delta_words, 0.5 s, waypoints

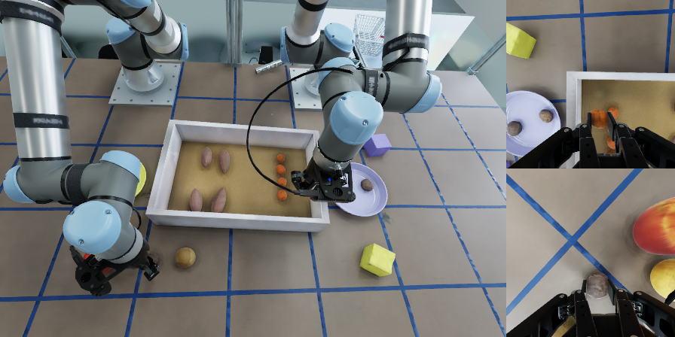R -241 688 102, 0 100 0, -72 0 69, 37. L 189 567 265, 0 100 0, -100 0 2, 27. Camera 708, 5 86 50, 100 -6 0

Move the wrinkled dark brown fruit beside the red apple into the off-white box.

R up 59 away 2 tipaway 0 close 1 L left 53 down 109 near 2 tipaway 0 open 1
